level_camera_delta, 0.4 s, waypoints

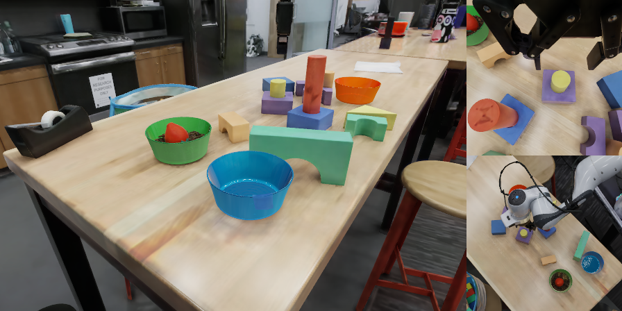R 112 112 717, -1 100 -1, 12 1 99, 69. Camera 262, -1 48 88, 100 1 0

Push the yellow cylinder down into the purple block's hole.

R499503505500500499501
